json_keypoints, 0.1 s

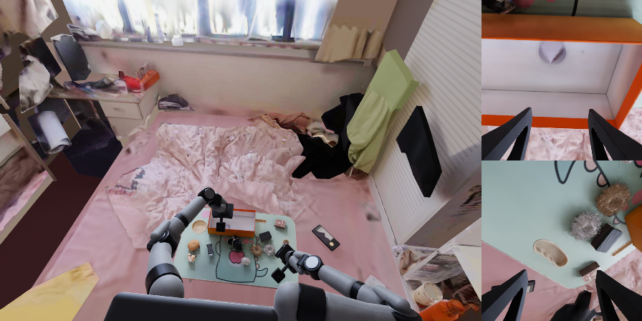R 343 -208 133, 39 16 -91, 53 77 37, 60. L 551 91 108, 22 0 -98, -1 100 0, 50. Camera -122 -30 1197, 71 4 -71, 7 -100 2
{"right": {"points": [296.9, -227.5, 241.9, 322.1, -238.4, 118.4, 364.6, -177.0, 147.6]}, "left": {"points": [525.2, 91.1, 225.3, 550.7, 126.1, 108.1, 551.4, 56.4, 108.1]}}

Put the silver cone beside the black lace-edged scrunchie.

{"right": {"points": [300.1, -229.9, 243.4, 323.5, -240.9, 119.3, 367.4, -178.8, 148.9]}, "left": {"points": [525.0, 87.9, 212.6, 549.9, 124.3, 95.5, 550.5, 53.4, 95.0]}}
